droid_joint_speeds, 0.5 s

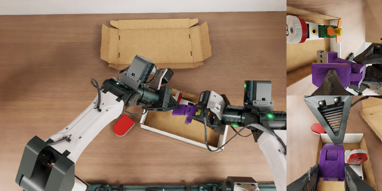R joints -2 65 47 -48 -53 -60, 238 -122 190, 26 79 -55, 94 -33 -2, 30. L joints -32 94 69 -32 44 -31, 266 -64 178, -7 -79 -60, -23 -58 78, 0. Camera 33 30 886, 35 1 -94, -1 -100 -1

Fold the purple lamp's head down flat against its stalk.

[0.00, 0.00, 0.00, 0.00, 0.00, 0.00, 0.80, -0.08, 0.02, -0.05, 0.18, -0.02, -0.13, 1.00]
